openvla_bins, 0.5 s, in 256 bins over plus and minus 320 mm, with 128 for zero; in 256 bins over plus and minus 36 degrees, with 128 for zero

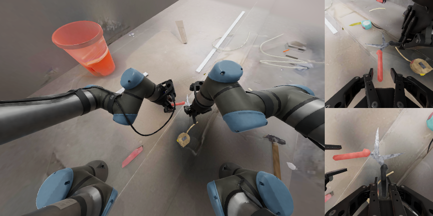R 174 36 533, 1 43 90, 100 -3 1, 27. L 61 -19 560, 57 27 78, 16 89 -42, 55. Camera 620, -1 -43 -90

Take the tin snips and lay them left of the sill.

128 128 128 128 128 128 0 129 129 129 128 128 128 148
